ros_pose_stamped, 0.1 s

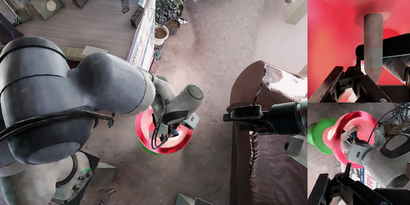R 324 -191 541, -10 62 -78, -11 77 63, 88. L 319 -7 190, -23 17 -96, 83 55 -10, 59. Camera 124 -16 1041, 34 13 -93, 35 -94 0
right_pose: {position: {x: 0.3243, y: -0.1907, z: 0.5409}, orientation: {x: 0.068, y: -0.940, z: -0.332, w: 0.031}}
right_gripper: {position: 0.0878}
left_pose: {position: {x: 0.3191, y: -0.0068, z: 0.1903}, orientation: {x: -0.472, y: -0.869, z: -0.019, w: 0.146}}
left_gripper: {position: 0.0586}

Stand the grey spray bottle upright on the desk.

right_pose: {position: {x: 0.3244, y: -0.1908, z: 0.5411}, orientation: {x: 0.069, y: -0.940, z: -0.332, w: 0.031}}
right_gripper: {position: 0.0875}
left_pose: {position: {x: 0.3193, y: -0.0104, z: 0.1842}, orientation: {x: -0.470, y: -0.870, z: -0.011, w: 0.149}}
